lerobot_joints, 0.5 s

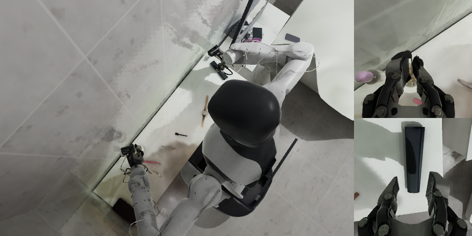R joints -10 3 -5 -117 5 37 54, 311 -426 57, 17 -4 -98, -23 -97 0, 52. L joints -14 -2 48 -113 21 -4 7, 405 305 107, 69 -49 -53, -57 -82 1, 2. Camera 144 247 1383, 13 -17 -98, -78 -62 0
{"right_j1.pos": -10.0, "right_j2.pos": 3.1, "right_j3.pos": -4.6, "right_j4.pos": -116.8, "right_j5.pos": 5.0, "right_j6.pos": 37.3, "right_j7.pos": 53.9, "right_grip.pos": 43, "left_j1.pos": -14.1, "left_j2.pos": -2.3, "left_j3.pos": 47.6, "left_j4.pos": -113.1, "left_j5.pos": 20.5, "left_j6.pos": -3.6, "left_j7.pos": 7.3, "left_grip.pos": 2}

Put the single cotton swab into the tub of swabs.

{"right_j1.pos": -10.0, "right_j2.pos": 3.1, "right_j3.pos": -4.6, "right_j4.pos": -116.8, "right_j5.pos": 5.0, "right_j6.pos": 37.3, "right_j7.pos": 53.9, "right_grip.pos": 44, "left_j1.pos": -12.0, "left_j2.pos": -5.5, "left_j3.pos": 48.9, "left_j4.pos": -110.9, "left_j5.pos": 20.0, "left_j6.pos": -2.2, "left_j7.pos": 10.8, "left_grip.pos": 0}
